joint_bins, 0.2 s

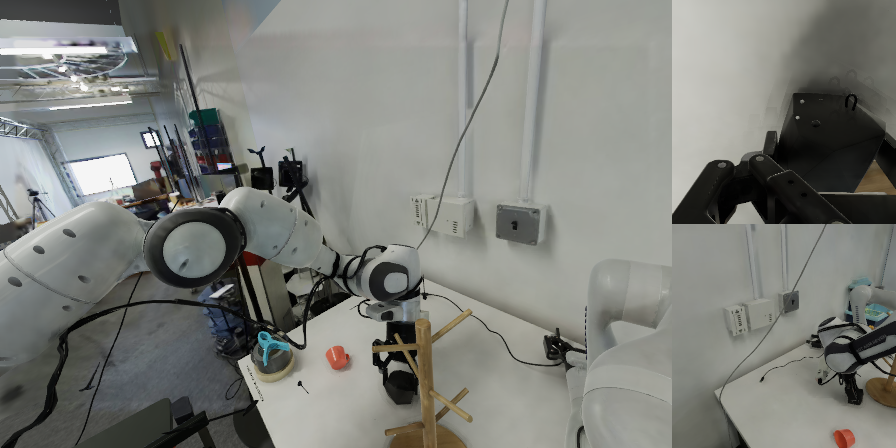R joints 9 63 -13 -72 0 113 149, 644 -48 29, -35 -21 -91, 52 -85 0, 72. Camera 317 -420 641, 48 81 -32, 82 -55 -15

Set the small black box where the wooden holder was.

128 128 128 128 128 128 128 95
